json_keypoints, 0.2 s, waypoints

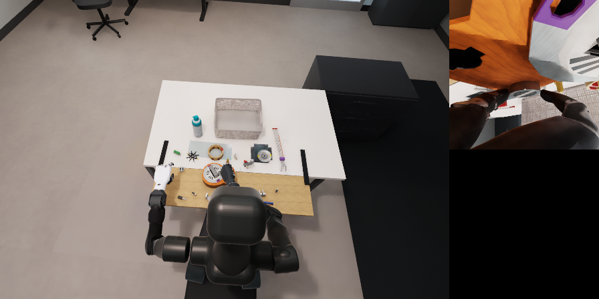R 507 21 61, 64 -31 -70, 52 85 10, 33, tips -17 91 168, -16 147 178, -33 104 137, -39 104 115, -53 104 115. L 416 343 174, 51 -41 -76, 83 -1 56, 48, tips 42 101 150, 42 172 146, 50 116 106, 63 116 91, 86 113 82. Camera -88 29 1286, 52 3 -86, 8 -100 2
{"right": {"points": [430.4, 58.5, 145.9, 493.5, -0.8, 58.7, 521.0, 43.7, 64.2], "thumb": [-16.7, 91.4, 168.0], "index": [-15.9, 147.4, 177.8], "middle": [-33.4, 104.4, 136.7], "ring": [-38.9, 104.2, 115.3], "little": [-53.5, 103.9, 114.7]}, "left": {"points": [355.0, 392.5, 264.8, 443.8, 342.3, 193.0, 387.7, 343.3, 155.0], "thumb": [41.5, 101.2, 149.7], "index": [42.2, 171.7, 145.9], "middle": [49.9, 116.3, 106.3], "ring": [62.6, 115.7, 91.1], "little": [85.6, 113.3, 82.0]}}

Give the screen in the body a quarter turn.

{"right": {"points": [424.6, 46.4, 142.3, 498.3, -4.7, 59.2, 518.0, 38.1, 63.8], "index": [-15.9, 147.5, 177.8]}, "left": {"points": [354.9, 392.4, 265.1, 445.7, 342.4, 194.6, 385.6, 343.4, 153.8], "thumb": [41.5, 102.0, 149.5], "index": [42.1, 171.6, 145.9]}}
